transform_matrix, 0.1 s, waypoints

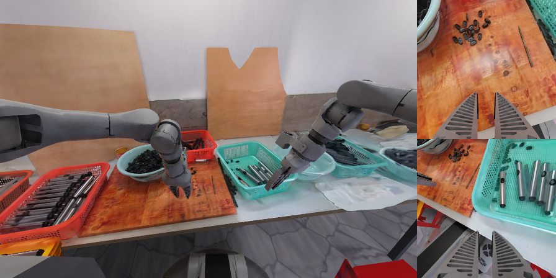R 257 -211 143, 11 39 -91, 54 -80 -28, 27. L 284 142 71, 26 -3 -97, -13 -99 -1, 35. Base. Camera -242 24 606, 89 1 -46, 1 -100 -1
right matrix: 0.837 0.536 0.110 0.257 0.459 -0.797 0.392 -0.211 0.298 -0.277 -0.913 0.143; gripper: 0.027
left matrix: 0.957 -0.126 0.261 0.284 -0.123 -0.992 -0.026 0.142 0.262 -0.007 -0.965 0.071; gripper: 0.035
base: 0.000 0.000 0.000

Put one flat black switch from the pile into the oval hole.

left matrix: 0.957 -0.137 0.255 0.285 -0.134 -0.991 -0.031 0.143 0.257 -0.004 -0.966 0.071; gripper: 0.036
base: 0.014 0.002 -0.006
